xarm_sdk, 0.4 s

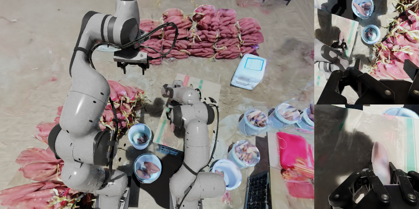R 492 -157 332, -72 5 -69, 7 100 0, 37. L 473 99 918, -8 0 -100, 0 100 0, 89. Camera -106 -26 1547, 54 0 -84, 4 -100 2
right.set_servo_cartesian([492.1, -157.3, 331.6, 179.7, -46.4, 176.4])
right.set_gripper_position(358)
left.set_servo_cartesian([473.0, 98.8, 918.1, -180.0, -4.8, 179.8])
left.set_gripper_position(850)

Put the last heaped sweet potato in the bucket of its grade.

right.set_servo_cartesian([486.7, -155.8, 335.2, 179.4, -47.3, 176.5])
right.set_gripper_position(0)
left.set_servo_cartesian([472.9, 98.7, 918.2, -180.0, -4.8, 179.9])
